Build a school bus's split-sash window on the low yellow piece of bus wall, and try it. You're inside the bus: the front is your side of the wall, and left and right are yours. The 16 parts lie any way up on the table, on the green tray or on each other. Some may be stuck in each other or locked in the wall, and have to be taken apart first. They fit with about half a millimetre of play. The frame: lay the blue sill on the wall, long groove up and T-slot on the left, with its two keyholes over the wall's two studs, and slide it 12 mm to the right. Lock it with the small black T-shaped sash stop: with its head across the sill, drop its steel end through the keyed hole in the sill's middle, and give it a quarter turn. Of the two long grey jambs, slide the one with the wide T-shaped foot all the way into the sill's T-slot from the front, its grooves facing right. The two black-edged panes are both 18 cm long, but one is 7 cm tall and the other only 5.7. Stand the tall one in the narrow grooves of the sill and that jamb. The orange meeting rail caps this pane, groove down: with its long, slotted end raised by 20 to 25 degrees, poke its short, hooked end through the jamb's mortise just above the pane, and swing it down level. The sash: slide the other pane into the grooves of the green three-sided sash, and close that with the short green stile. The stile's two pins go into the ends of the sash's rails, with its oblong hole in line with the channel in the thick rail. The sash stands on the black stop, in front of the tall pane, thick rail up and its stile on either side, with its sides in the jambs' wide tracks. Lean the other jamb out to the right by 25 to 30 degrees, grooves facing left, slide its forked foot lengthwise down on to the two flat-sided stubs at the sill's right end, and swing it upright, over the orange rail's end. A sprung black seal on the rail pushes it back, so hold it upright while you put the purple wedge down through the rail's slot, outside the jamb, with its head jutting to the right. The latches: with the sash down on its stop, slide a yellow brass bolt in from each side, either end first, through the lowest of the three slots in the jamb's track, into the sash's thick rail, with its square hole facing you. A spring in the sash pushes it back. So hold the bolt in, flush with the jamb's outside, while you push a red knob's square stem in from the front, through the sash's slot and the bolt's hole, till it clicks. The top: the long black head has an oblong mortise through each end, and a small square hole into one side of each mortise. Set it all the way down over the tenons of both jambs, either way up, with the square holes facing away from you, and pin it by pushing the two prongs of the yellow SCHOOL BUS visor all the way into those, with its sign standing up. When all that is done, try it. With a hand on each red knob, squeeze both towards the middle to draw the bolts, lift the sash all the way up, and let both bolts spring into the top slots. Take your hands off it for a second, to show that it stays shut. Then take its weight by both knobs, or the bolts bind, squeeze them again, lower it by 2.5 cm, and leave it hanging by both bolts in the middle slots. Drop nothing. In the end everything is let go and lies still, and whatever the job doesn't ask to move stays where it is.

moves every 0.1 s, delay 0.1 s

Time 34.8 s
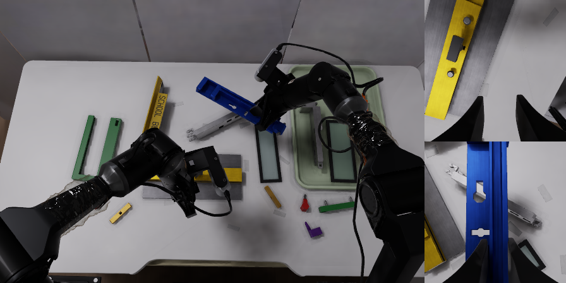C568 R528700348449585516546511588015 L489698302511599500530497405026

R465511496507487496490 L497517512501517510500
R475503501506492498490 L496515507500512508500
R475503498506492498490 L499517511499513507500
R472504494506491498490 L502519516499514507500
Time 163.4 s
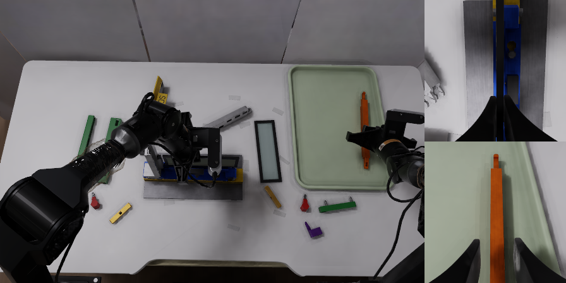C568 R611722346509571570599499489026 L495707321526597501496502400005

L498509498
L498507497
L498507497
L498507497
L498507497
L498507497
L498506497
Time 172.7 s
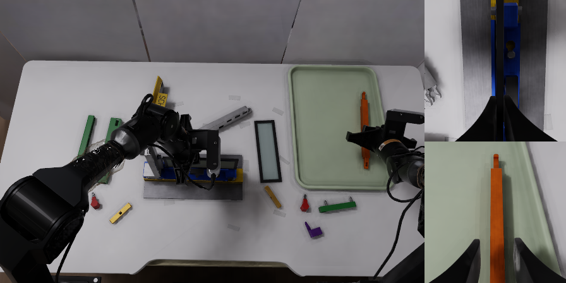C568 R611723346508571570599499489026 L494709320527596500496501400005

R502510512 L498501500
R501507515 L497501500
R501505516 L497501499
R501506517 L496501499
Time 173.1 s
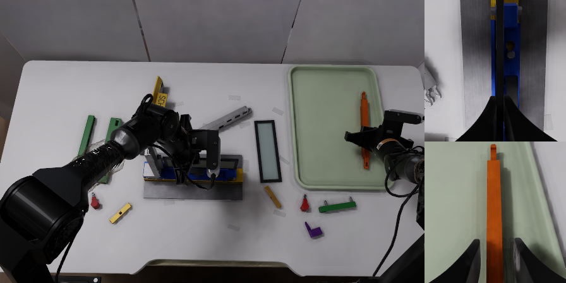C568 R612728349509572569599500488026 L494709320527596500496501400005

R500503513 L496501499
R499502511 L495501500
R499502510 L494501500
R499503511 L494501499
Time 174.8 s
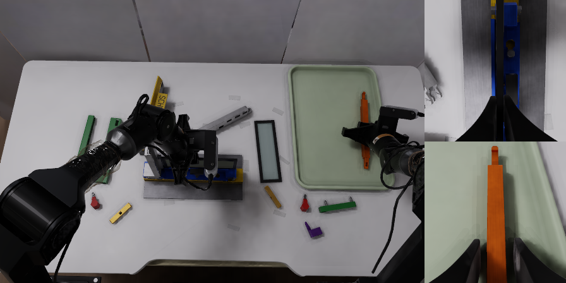C568 R612731353508571570599500488026 L494708320529596500496502400005

R500497501 L493502500
R500498501 L494502499
R501498501 L494502499
R501498501 L495502499
R501498501 L495502499
R501498501 L495502499
R501497501 L495502499
R501498501 L495501499
R500498501 L496501499
R500498501 L496501499
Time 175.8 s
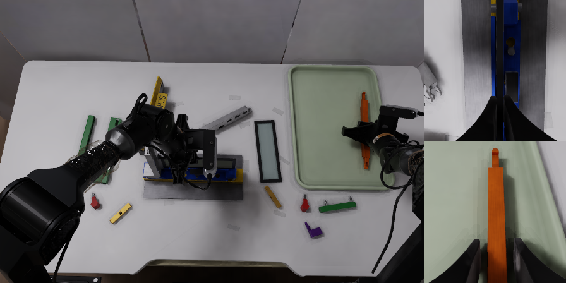C568 R612731353508571570599500489026 L493708320529596500496501400005

L497501499
L497501499
L497501499
L497501499
L498501500
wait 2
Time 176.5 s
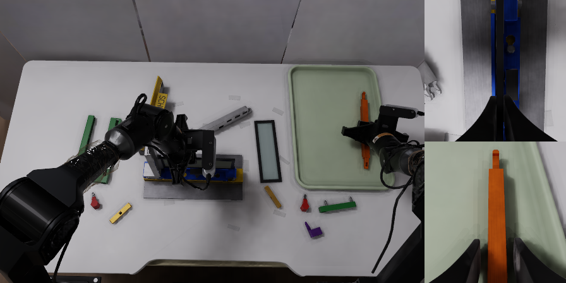C568 R612731354508571570599499489026 L492708320528596500496501400005

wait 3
R501500499500500500474 L499501500
R501500499500500500474 L499502500
R500500499500500500487 L499502500
R500501499500500500487 L499501499
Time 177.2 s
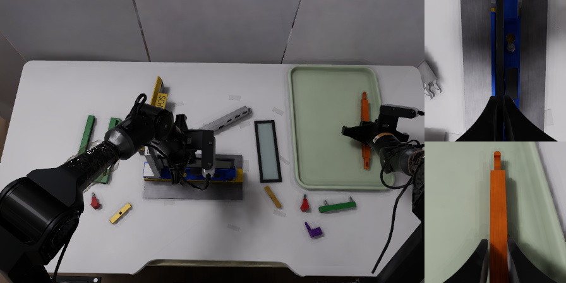C568 R612731354509571570599499489014 L492708320528596500496501400005

R500500499500500500487 L498502499
L498502499
R500500499 L499502499
R501500500 L499502499
R500500499 L499501499
R500500499 L499502499
L499502499
L499501499
L499501499
L499502499
L499502499
L499501499
L499501499
L500501500
L500500500
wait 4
R500494501 L501500501500500500514
R500489501 L501500501500500500511
R499487501 L502499501500500499507
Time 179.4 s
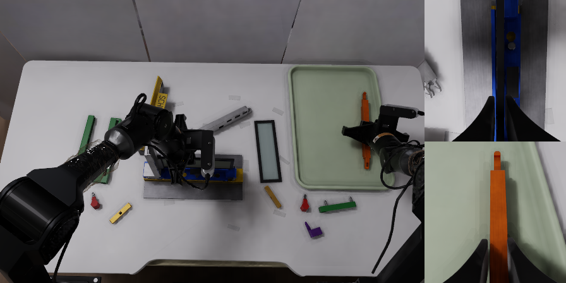C568 R612729354509571570599499488014 L490710321526597500495501400015

R499490501 L506496499
R499492500 L507495498
R499492500 L508495498
R499491500 L508495498
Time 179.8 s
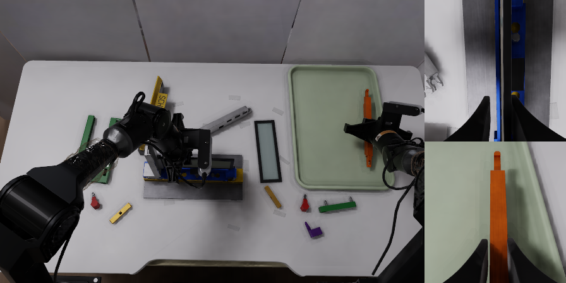C568 R612726354509570570599499488014 L490710322526597500495502400015

R499491500 L508495497
R499491501 L508495497
R499494501 L508495498
R500496501 L508495497
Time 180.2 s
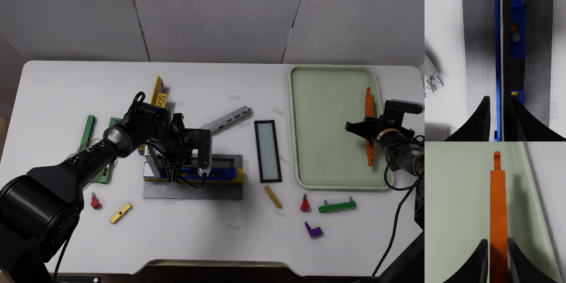C568 R612724354509571570599499488014 L490710322526597500495502400015

R500498501 L508495497
R500498502 L508495497
R500498502 L508495497
R500498502 L508495497
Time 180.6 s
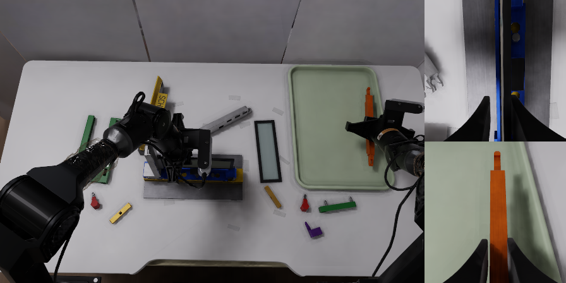C568 R612723353509571570599499488014 L490710322526597500495502400015

R500498502 L507496498
R500498502 L507496498
R500498502 L505496498
R500498502 L505496499
R500498502 L504496499
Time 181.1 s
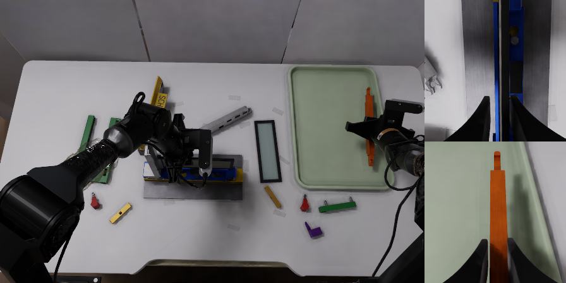C568 R612724353509571570599499488014 L490710321527596500495501400015

R500498502 L504496499
R500498502 L504496499
R500498502 L504496499
R501498502 L504496499
R501498502 L504496499
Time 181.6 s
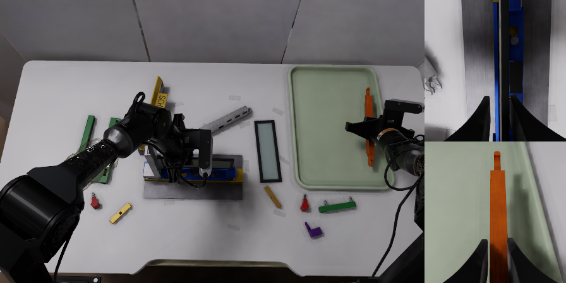C568 R612724353509571570599499488014 L490710321527596500495501400015

R501498502 L504496499
R501498502 L504497500
R501498501 L503498500
R501498501 L501498500
L501498501
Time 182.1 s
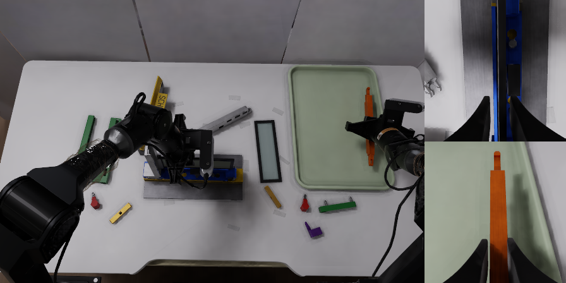C568 R612723354509571570599499489014 L491709321528596500495501400015

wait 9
R492484507498497495490 L498489499
R485468514496494489490 L496478499
R474462519494490484490 L492470498
R467464520493488483490 L489468499
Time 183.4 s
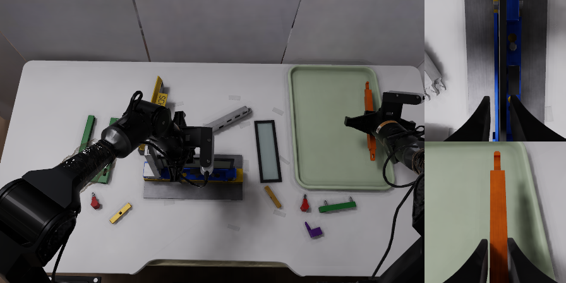C568 R608715358512572568599489494014 L492703321529596501496502400015

R464475514492488485490 L489467507502498500500
R465483507492489487490 L490466516504495499500
R466487504492489490490 L492465521507494499500
R464489501491489492490 L486468523507491499500
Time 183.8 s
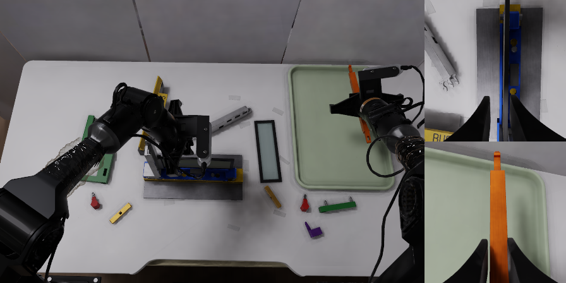C568 R597707363514575564596474510014 L491691324532595505499506400015

R460490499491488493490 L480471524508488500500
R459491498492488494490 L478474523507487501500
R458492495492487495490 L474480523507485501500
R458493493492486496490 L472484522506485501500
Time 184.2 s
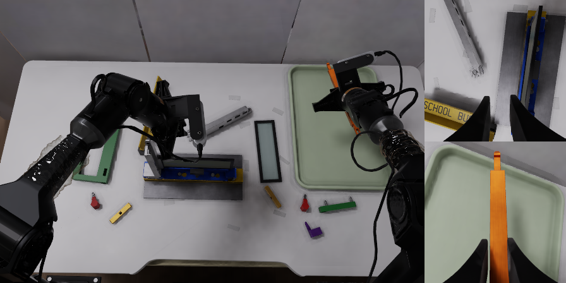C568 R585703364511579560592469523014 L487682330532593516511513401015

R459493492492487497490 L471487522506485501500
R457494490492486498490 L471490522507484501507
R457495488492486498490 L470492522507484500507
R458495487492486498490 L470494521507484500500
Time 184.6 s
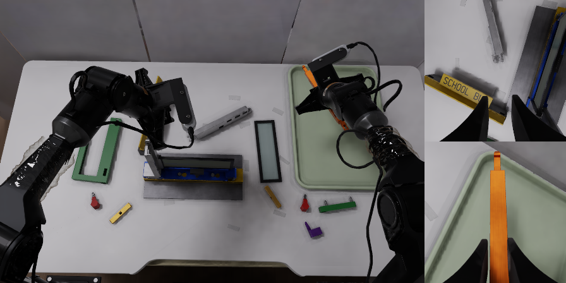C568 R570700362504584554585469542014 L478676337529592528529519406021

R458495486492485499490 L468498519506484501510
R458495484492484499490 L467500518506483501510
R459496484493485500490 L467501517506484501505
R459496482493485500490 L466502516507484500509
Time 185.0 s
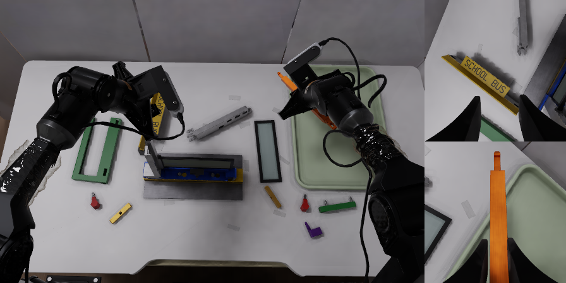C568 R557698358497588547577472558014 L469675342524590538545524414031

R459496481493484500490 L464503516507484500509
R461496481493485501490 L466504515507485500505
R461496479493484501490 L465505514507485500510
R461496477493484501490 L464506514507484500509
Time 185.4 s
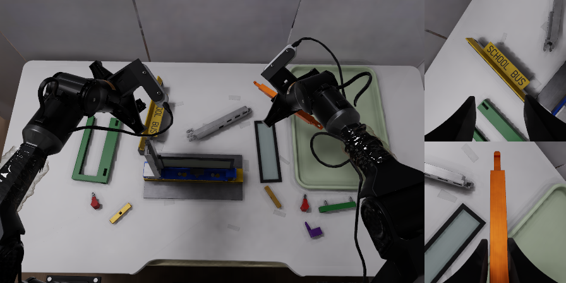C568 R544695353489591540566476571014 L460676346518586547560528425044

R463497478494484501490 L465506513507485500505
R463497476494484502490 L464508511507485499511
R462497474493483502490 L463510510508484499510
R465497475494484502490 L465511508508485499505
